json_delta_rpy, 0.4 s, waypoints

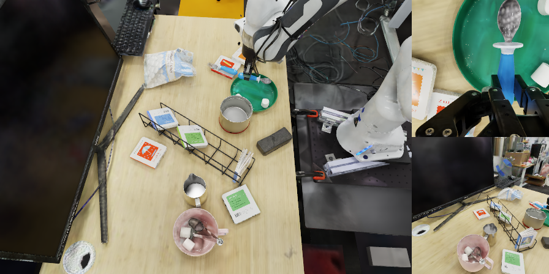R 391 -212 78, -1 0 -100, 20 98 0, 21. Camera 497 466 854, 3 -46 -89, -100 -8 0

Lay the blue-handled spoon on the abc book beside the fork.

{"arm": {"position": {"x": 17.3, "y": -25.1, "z": 15.8}, "rotation": {"roll": 0.0, "pitch": -0.2, "yaw": -2.5}, "grip": 0.00}}
